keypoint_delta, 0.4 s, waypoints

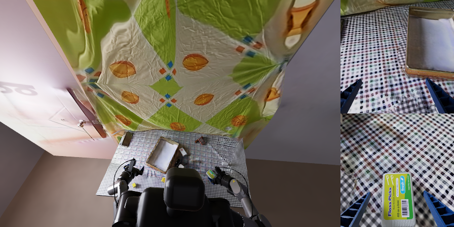R 377 1302 367, -39 77 51, 80 0 61, 87. L -267 1213 419, 26 59 77, 95 -2 -31, 101. Camera 1338, 0 78 63, 100 -1 0

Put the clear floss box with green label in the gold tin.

R498518502538502529464501472
